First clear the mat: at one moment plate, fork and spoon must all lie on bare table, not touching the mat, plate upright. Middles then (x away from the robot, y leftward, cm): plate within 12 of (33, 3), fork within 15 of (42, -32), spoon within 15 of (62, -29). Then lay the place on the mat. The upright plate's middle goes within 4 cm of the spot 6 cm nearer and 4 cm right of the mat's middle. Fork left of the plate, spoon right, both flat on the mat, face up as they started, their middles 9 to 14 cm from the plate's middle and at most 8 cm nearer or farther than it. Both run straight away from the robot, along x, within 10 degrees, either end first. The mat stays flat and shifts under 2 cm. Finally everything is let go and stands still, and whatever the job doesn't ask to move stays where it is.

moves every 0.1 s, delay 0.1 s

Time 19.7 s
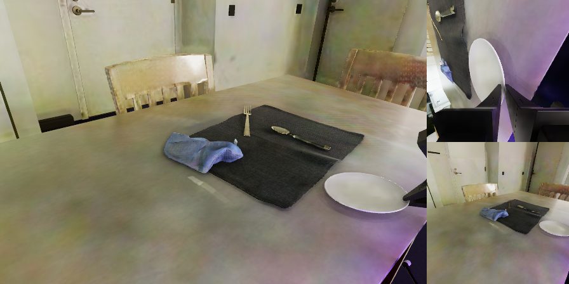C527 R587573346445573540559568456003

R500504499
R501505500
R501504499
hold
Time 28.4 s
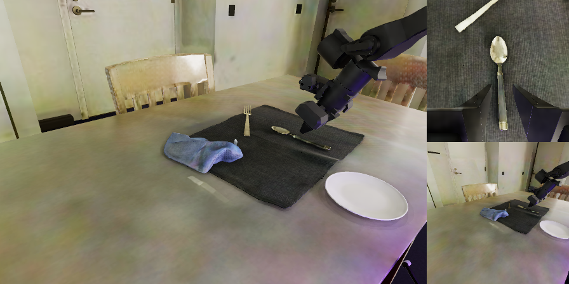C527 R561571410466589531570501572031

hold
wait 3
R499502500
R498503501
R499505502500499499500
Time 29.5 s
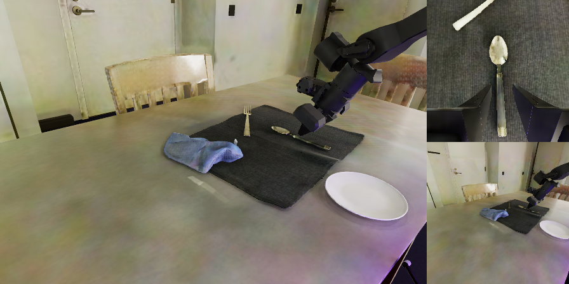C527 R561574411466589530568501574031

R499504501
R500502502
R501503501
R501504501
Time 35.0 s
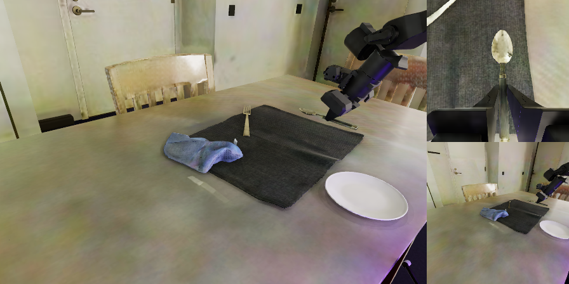C527 R580568423468589532571501570009

R512500507500501500491
R512500508
R513499508500501500491
R513499508
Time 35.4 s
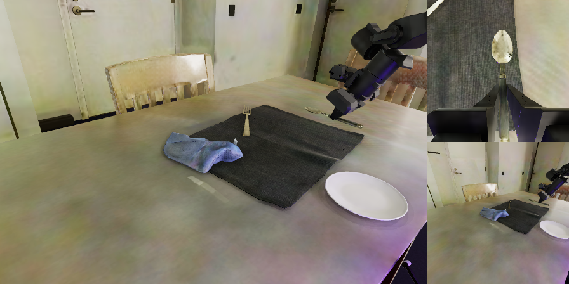C527 R585568426468589532572501569009

R513499508500501500491
R512499507
R512500507501501500491
R512500507
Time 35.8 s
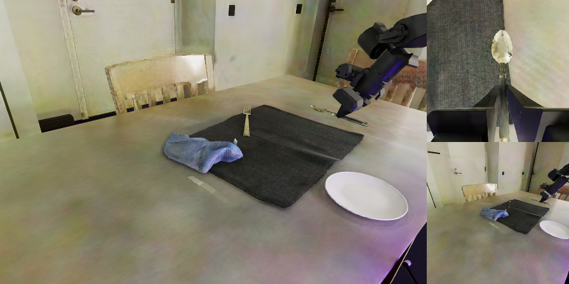C527 R590568429468589532573501568009

R513501507
R512500508500501500491
R513500508
R513501508
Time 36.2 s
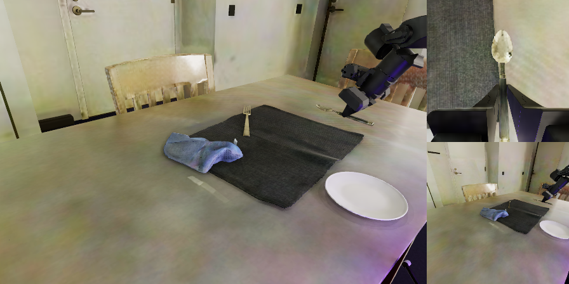C527 R595569432469589533574501567009

R512501507
R511500507500501500491
R506499504
R504502503
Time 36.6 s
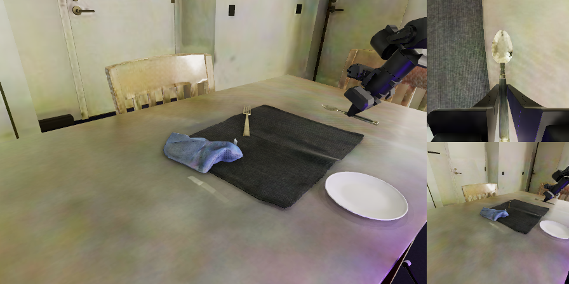C527 R600569434469589533575502566009

R503506503
R504507504
R505507503
R504505503501501500491
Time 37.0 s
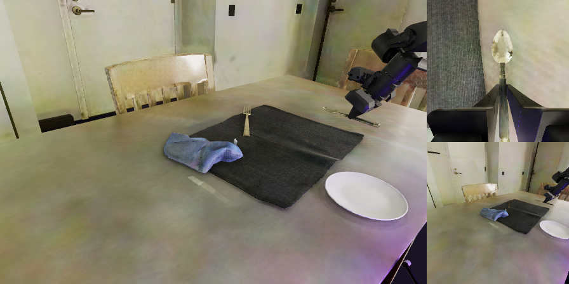C527 R601571435469589533575502566009

R503504502
R502504502
R502504502
R503504502
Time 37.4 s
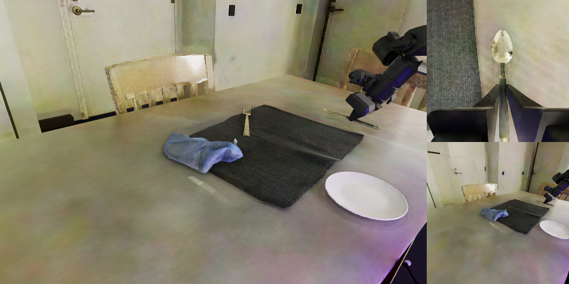C527 R602574435469589533576501565009

R502503502
R502503502
R501503502
R502503502
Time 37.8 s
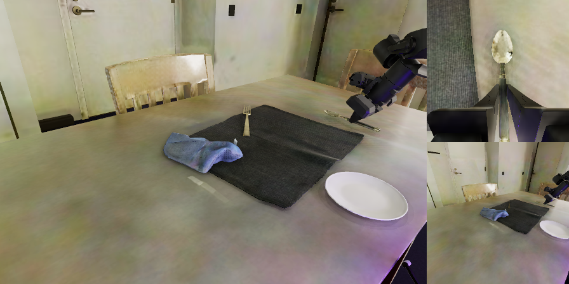C527 R603575436469589534576501565009

R503504502
R502503503
R502503503
R502503502
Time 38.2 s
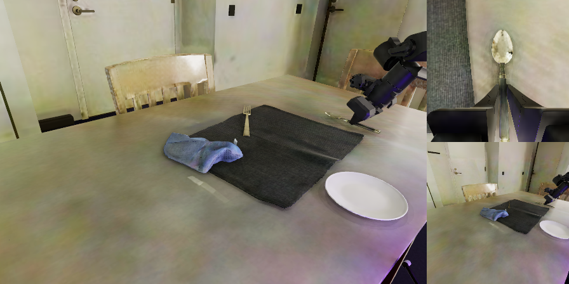C527 R604577437470589533576501565009

R503504501500501500491
R501502501
hold
hold
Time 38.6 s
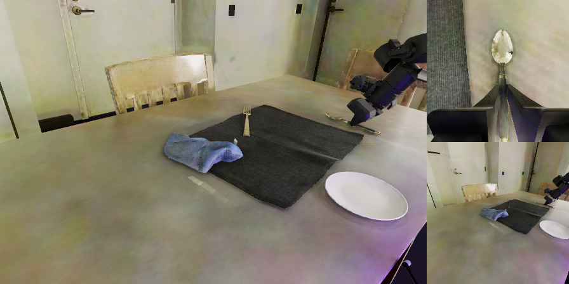C527 R605578437470589534576501565009

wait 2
R500500500500500500527
R500500500500500500527
R500501500500500500524
hold
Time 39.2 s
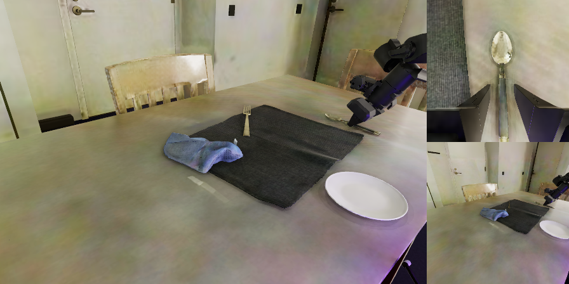C527 R605578437470589534576501565037

hold
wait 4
R493489499
R486476499500499500500
R483480500501500500500
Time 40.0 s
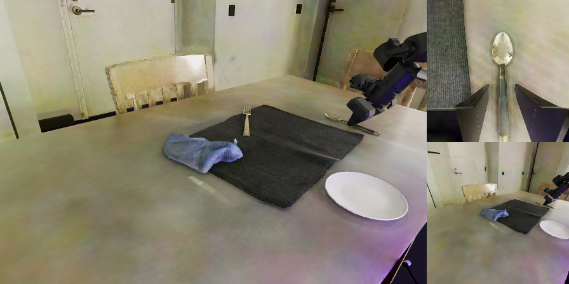C527 R603574437470589533576501565036

R485488501503502500500
R486497500502503500500
R486497499502503500500
R485494500503503500500
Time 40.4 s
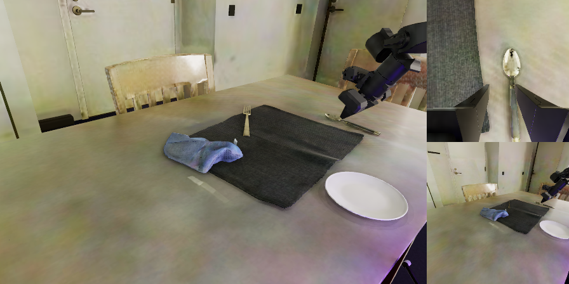C527 R597571437471588537578499563036

R486494501503503499500
R486495501502503500500
R486496501502503500500
R486498500503503500500
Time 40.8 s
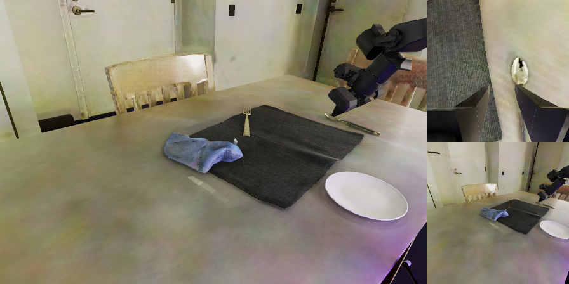C527 R591569437473587541580497560036

R485498500503503501500
R486498501503503501500
R485496501503503501500
R486497501503503500500
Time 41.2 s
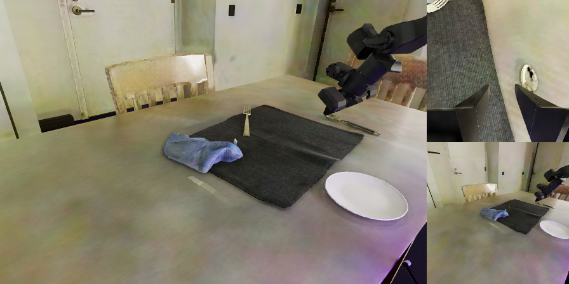C527 R585569437474585546582495556036

R485498501503503500500
R489499500
R490499500502503501500
R488498500502503501500
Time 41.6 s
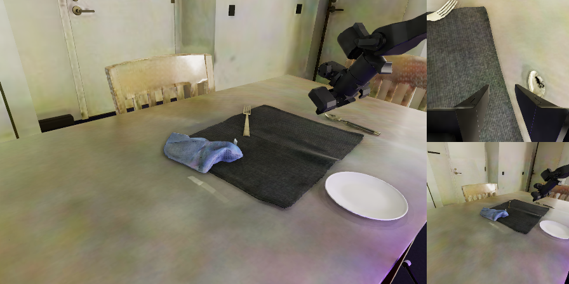C527 R580569437476584549584493554036

R486498501502503501500
R485498501503503501500
R484499501503503501500
R485499500503503501500
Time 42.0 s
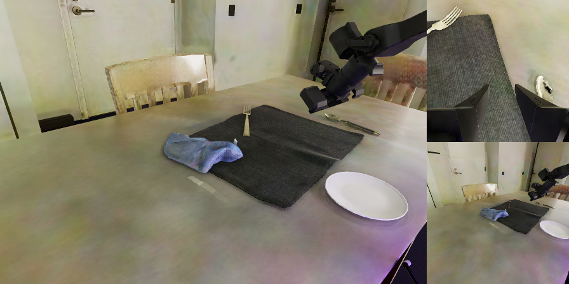C527 R575568438478582553587492549036

R485499500503503501500
R490498501502502501500
R490499501502502501500
R488499501503502502500
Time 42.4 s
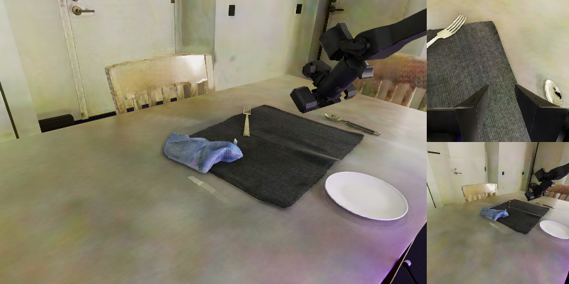C527 R570568438479580556588491546036

R485499501503502502500
R485500500503503502500
R485499500503503501500
R486499501503503501500
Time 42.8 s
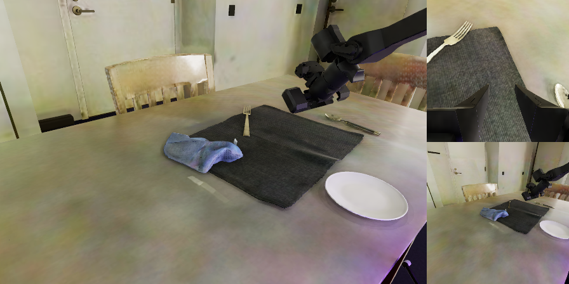C527 R564568438479577561590491542036

R486499501503503502500
R490499501502502502500
R489498501502502502500
R488499501503503502500
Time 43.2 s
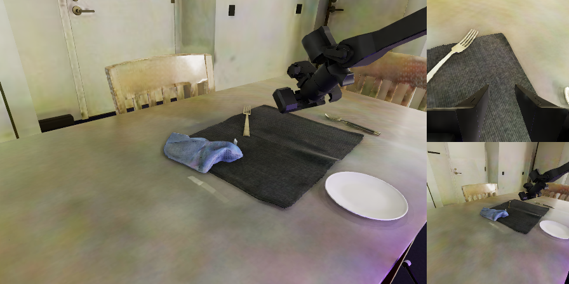C527 R560568438480575563591491540036

R486500501503503502500
R484499500503503502500
R485500500503503502500
R485499501503503502500
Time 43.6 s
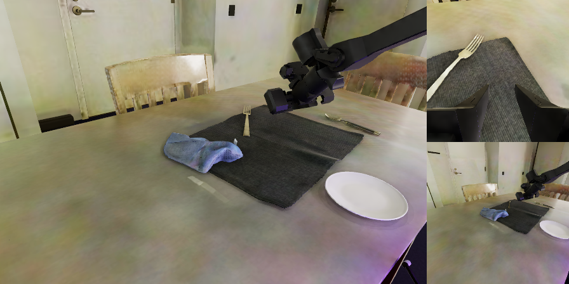C527 R554568438481572567593492536036

R485499501503503502500
R491498501502502501500
R490499500502502502500
R487499501503502503500
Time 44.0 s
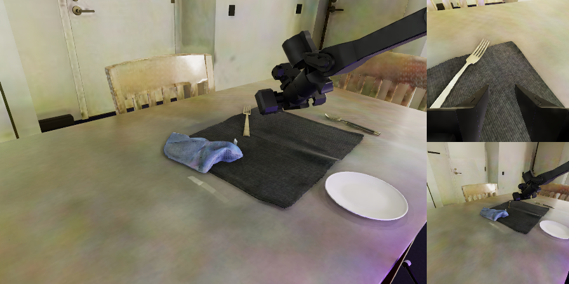C527 R549569438482569570594492532036

R485500501504503503500
R484500500504502503500
R485500501504503503500
R486500501503503502500
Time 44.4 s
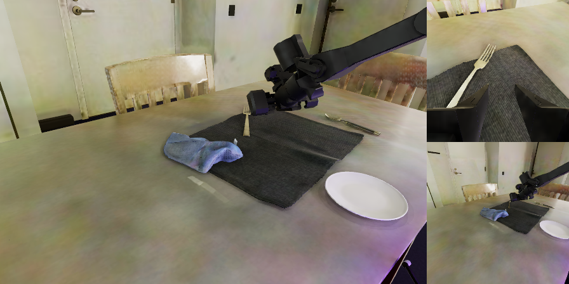C527 R543569439482564574596494529036

R487501501502502502500
R489499500502501502500
R490500500502501502500
R490501500
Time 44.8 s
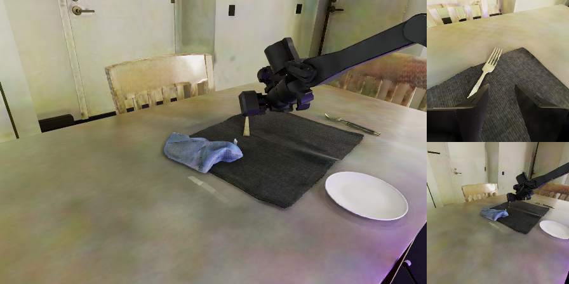C527 R539570439482562577596496526036

R491500501502501502500
R492500501
R493500500501501501500
R493500500501501501500
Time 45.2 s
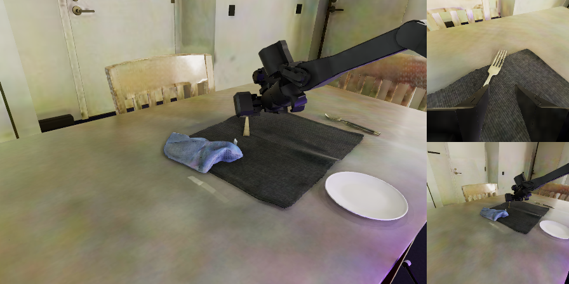C527 R535570439482560578597497525036

R494499500
R494500501501501501500
R495500501
R496500501501500501500
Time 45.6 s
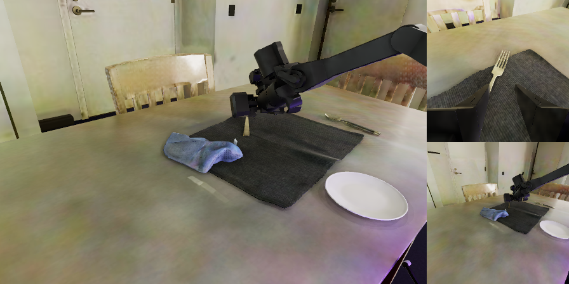C527 R533570439483559579597497524036

R496500500
R496500500501500501500
R494500500
R494501500501501501500
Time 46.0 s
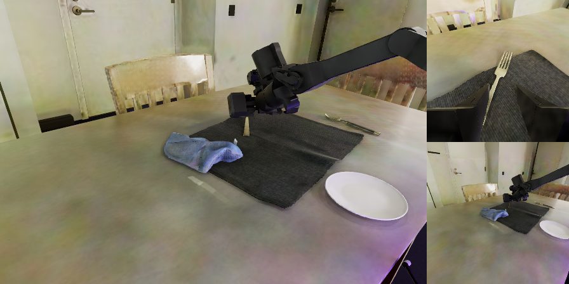C527 R531571439482558580597498523036

R495499500
R496500500
R495499500501500501500
R496499501
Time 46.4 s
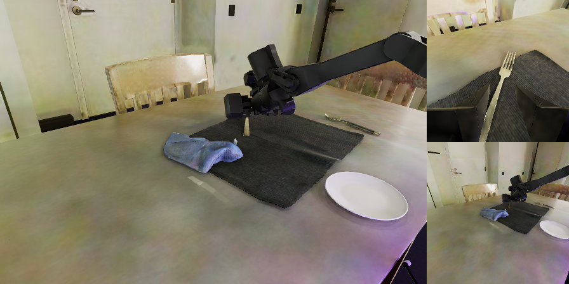C527 R529571439482557580597499523036

hold
hold
hold
hold
